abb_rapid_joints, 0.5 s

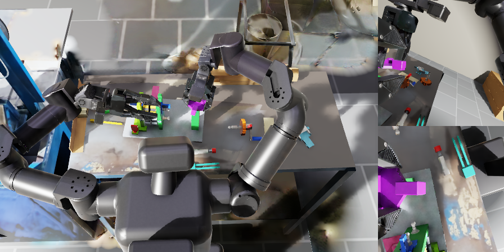R joints 37 -149 -41 -93 -37 -36 68, 418 -108 213, -7 14 -99, 31 94 11, 63. L joints -83 71 -78 -114 31 -39 -42, 341 39 305, -8 -96 -27, -40 28 -87, 43. Camera -323 -65 1276, 52 -1 -85, -2 -100 0
T_ROB_R: MoveAbsJ [36.8,-149.3,-40.5,-92.7,-36.8,-36.0,67.7], vmax, fine, tool0;
T_ROB_R: g_MoveTo 63.0;
T_ROB_L: MoveAbsJ [-83.4,71.2,-78.2,-114.1,30.9,-39.4,-42.5], vmax, fine, tool0;
T_ROB_L: g_MoveTo 42.7;

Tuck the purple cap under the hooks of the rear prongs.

T_ROB_R: MoveAbsJ [35.0,-154.1,-44.3,-93.9,-45.8,-32.4,69.8], vmax, fine, tool0;
T_ROB_R: g_MoveTo 47.6;
T_ROB_L: g_MoveTo 43.8;
